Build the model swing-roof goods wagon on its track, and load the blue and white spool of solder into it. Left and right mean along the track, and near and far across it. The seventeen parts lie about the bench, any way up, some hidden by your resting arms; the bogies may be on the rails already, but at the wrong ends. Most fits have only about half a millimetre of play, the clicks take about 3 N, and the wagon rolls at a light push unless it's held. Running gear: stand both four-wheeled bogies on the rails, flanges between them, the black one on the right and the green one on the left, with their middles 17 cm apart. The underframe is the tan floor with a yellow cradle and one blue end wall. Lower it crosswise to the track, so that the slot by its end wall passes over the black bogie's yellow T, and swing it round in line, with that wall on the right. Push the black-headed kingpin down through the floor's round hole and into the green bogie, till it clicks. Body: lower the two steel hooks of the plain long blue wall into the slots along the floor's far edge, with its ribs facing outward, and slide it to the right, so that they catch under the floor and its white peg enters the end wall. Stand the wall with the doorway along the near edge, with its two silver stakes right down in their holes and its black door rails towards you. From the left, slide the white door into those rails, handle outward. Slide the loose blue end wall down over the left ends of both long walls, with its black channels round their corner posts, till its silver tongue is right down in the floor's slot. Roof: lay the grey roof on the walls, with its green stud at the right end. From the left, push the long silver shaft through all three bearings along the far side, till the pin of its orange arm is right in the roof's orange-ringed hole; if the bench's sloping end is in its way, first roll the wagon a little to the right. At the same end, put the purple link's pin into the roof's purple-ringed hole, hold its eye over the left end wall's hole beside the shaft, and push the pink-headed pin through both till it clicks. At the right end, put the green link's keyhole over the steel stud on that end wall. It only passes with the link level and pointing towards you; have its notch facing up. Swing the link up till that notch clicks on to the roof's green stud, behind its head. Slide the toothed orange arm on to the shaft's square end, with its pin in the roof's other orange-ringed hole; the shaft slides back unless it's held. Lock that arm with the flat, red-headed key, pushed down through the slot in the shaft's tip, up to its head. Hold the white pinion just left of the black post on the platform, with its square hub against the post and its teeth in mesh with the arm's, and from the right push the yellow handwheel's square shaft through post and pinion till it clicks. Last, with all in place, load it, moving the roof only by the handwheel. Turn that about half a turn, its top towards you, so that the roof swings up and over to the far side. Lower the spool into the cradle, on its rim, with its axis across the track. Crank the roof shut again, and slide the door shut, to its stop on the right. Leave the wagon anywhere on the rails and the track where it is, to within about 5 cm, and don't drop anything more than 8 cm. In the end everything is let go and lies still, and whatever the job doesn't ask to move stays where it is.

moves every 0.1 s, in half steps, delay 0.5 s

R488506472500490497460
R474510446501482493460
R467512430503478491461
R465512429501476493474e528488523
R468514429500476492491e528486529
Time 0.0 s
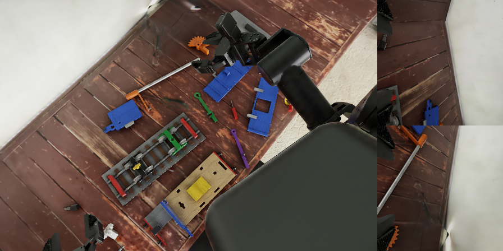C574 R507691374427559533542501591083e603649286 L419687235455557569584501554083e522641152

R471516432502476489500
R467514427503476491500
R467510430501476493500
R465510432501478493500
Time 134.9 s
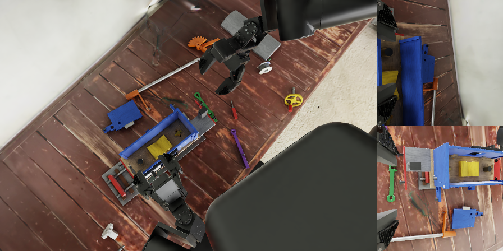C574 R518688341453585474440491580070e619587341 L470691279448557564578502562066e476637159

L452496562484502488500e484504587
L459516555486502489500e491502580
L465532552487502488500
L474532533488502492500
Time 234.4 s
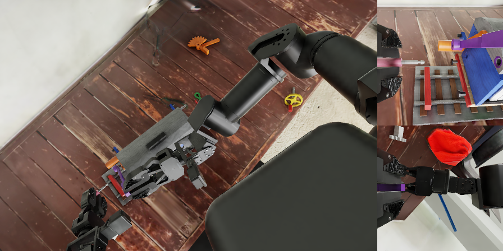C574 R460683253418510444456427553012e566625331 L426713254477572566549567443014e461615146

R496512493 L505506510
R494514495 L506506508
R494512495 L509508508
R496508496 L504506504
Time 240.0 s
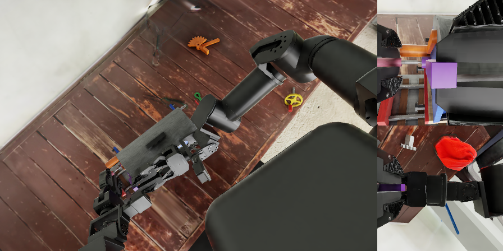C574 R463690257418510444456427552012e567627330 L437715269475568569546571447014e466626152

L523498516
L528498520
L530498523
L500500500500500500490
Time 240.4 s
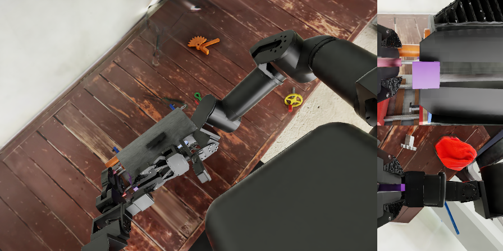C574 R463690257418510444456427552012e567627330 L439715270475568569546571447014e466627153

L500500500
hold
hold
hold
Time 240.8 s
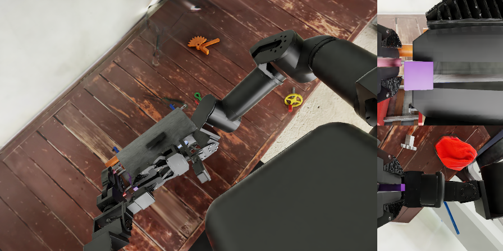C574 R463690257418510444456427552012e567627330 L438715270474568568546571447014e467627154

R500502500501500499519
R500502500501500499519
R500500503500500500516
R499500504500500500507
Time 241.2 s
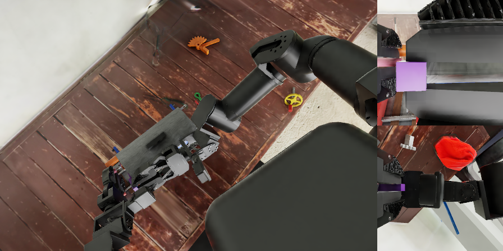C574 R463690257418510444456427552012e567627330 L439715271474568568546571447014e467628154

hold
hold
hold
hold
L499500499
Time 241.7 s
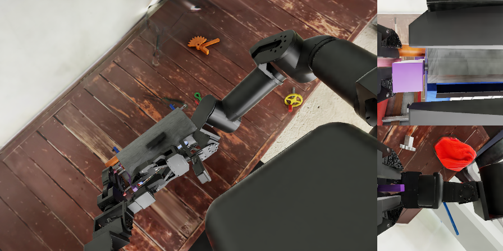C574 R463690257418510443455427552029e567627330 L439715271474568568546571447014e467628154

L496500496
L497498494499496504490
L497496494496492507490
L509498503497494503490
L516500507
L513500507
L513500507
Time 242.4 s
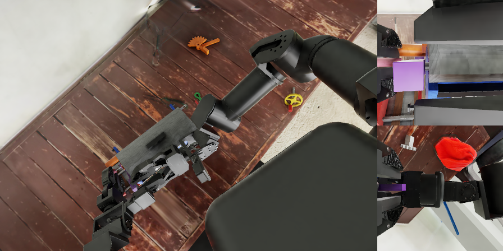C574 R463690257418510443455427551029e567627330 L437715270472568568546571447014e467628154

L512500508
L512500508
L514498511
L516498512
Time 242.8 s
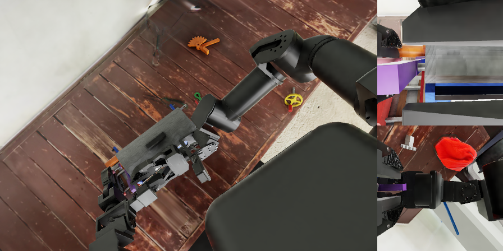C574 R463690257418510443455427551029e567627330 L438715270469569566546571447014e468629154

L517498514
L517498514
L520498514
L522498515
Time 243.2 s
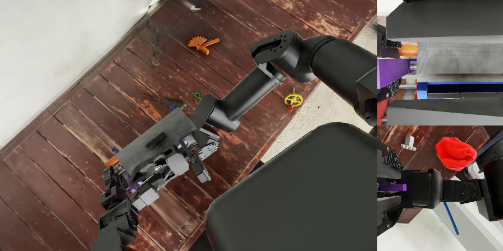C574 R463690257418510443455427551029e567627330 L440715271469569566546571447014e468630155

L523498516
L522498515
L513498510
L513498510
